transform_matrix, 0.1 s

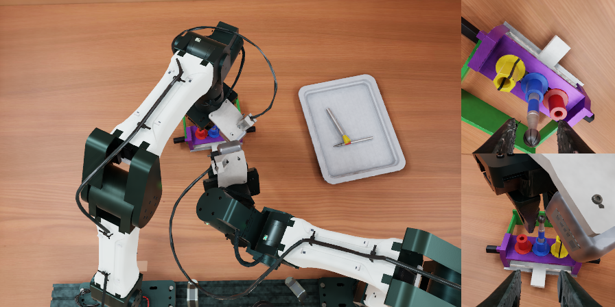R 267 44 147, 89 22 -40, 23 -97 -1, 24. L 364 70 110, -2 1 -100, -70 71 2, 27. Camera 17 19 892, 33 1 -95, -2 -100 -2
right matrix: 0.394 0.235 0.889 0.267 0.082 -0.972 0.220 0.044 0.916 -0.014 -0.402 0.147; gripper: 0.024
left matrix: -0.710 -0.704 -0.024 0.364 -0.705 0.710 0.010 0.070 0.011 0.024 -1.000 0.110; gripper: 0.027

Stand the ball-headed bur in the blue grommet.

right matrix: 0.394 0.234 0.889 0.267 0.082 -0.972 0.220 0.044 0.916 -0.014 -0.402 0.147; gripper: 0.023
left matrix: -0.708 -0.706 -0.001 0.365 -0.706 0.708 -0.002 0.070 0.002 0.000 -1.000 0.114
